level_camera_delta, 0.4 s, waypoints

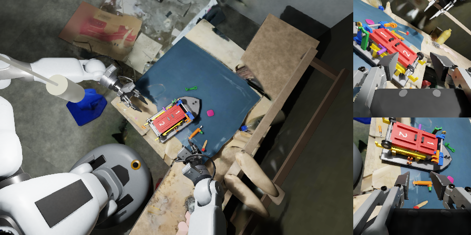R 49 898 -11, -21 79 57, 69 -29 66, 39. L -170 927 179, 76 29 -59, -41 -49 -77, 59. Camera 1087, 0 99 13, 100 0 0

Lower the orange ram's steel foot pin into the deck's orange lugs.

R523511522493470483499 L506479504480483507501
